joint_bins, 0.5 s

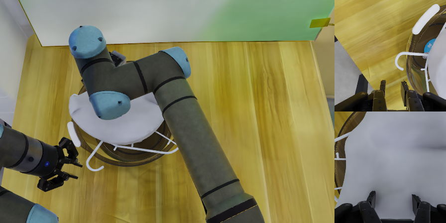R joints 117 -53 53 -91 -90 237, 606 152 244, -1 0 -100, -49 -87 0, 60. L joints 69 -107 116 -109 -108 91, 395 210 278, 4 -34 -94, 92 -35 16, 28. Camera 235 -34 1101, 38 1 -92, 6 -100 1

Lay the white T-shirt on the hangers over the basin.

128 131 91 163 128 128 175 128 128 128 128 128 128 80
